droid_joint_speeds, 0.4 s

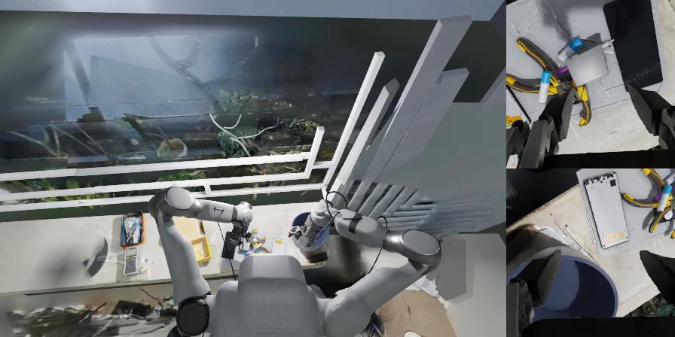R joints 49 34 -100 113 1 17 -54, 365 -164 177, -1 24 -97, 37 90 22, 80. L joints 132 69 -69 -106 22 -27 37, 389 104 107, 3 -1 -100, 37 93 0, 55. Camera -83 39 1470, 56 2 -83, 4 -100 1

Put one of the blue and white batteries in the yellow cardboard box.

[0.00, 0.00, 0.00, 0.00, 0.00, 0.00, 0.00, 0.19, 0.03, 0.19, -0.10, -0.02, 0.13, -0.03, -0.02, 0.58]
